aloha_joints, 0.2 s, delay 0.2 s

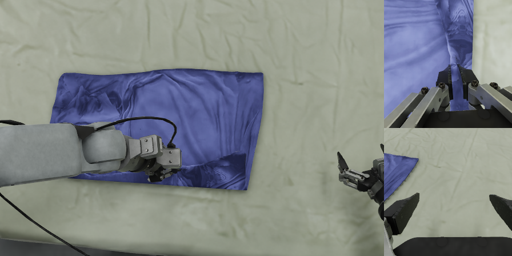R joints -94 59 44 106 23 -20 -20, 422 -332 148, 78 22 -58, 27 -96 1, 100. L joints -13 -47 98 -97 -53 15 12, 361 81 61, 6 -45 -89, -99 -15 0, 9. Camera 145 28 1304, 25 2 -97, 8 -100 0
[-0.231, -0.812, 1.710, -1.686, -0.925, 0.253, 0.203, 0.09, -1.644, 1.026, 0.762, 1.848, 0.405, -0.343, -0.346, 1.00]

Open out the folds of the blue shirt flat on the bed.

[-0.258, -0.750, 1.759, -1.784, -0.760, 0.184, 0.267, 0.00, -1.644, 1.026, 0.762, 1.848, 0.405, -0.343, -0.346, 1.00]
